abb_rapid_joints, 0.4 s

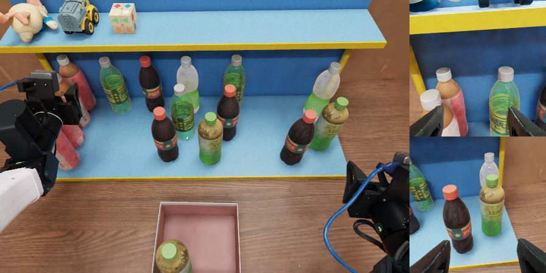R joints -33 34 32 -16 -28 -6, 263 -326 271, 96 -6 -28, -8 -100 -4, 54. L joints 10 92 52 36 11 5, 494 310 269, 100 -1 -8, -2 -100 -7, 51. Camera 24 -21 741, 56 0 -83, -2 -100 -1
T_ROB_R: MoveAbsJ [-32.8,34.4,31.9,-16.3,-28.0,-6.0], vmax, fine, tool0;
T_ROB_R: g_MoveTo 53.8;
T_ROB_L: MoveAbsJ [10.4,92.4,51.9,35.7,11.2,5.3], vmax, fine, tool0;
T_ROB_L: g_MoveTo 50.7;

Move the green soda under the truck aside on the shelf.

T_ROB_R: MoveAbsJ [-34.0,35.5,34.3,-17.6,-27.3,-8.0], vmax, fine, tool0;
T_ROB_R: g_MoveTo 51.3;
T_ROB_L: MoveAbsJ [5.3,114.7,57.5,60.3,11.5,-0.1], vmax, fine, tool0;
T_ROB_L: g_MoveTo 50.8;
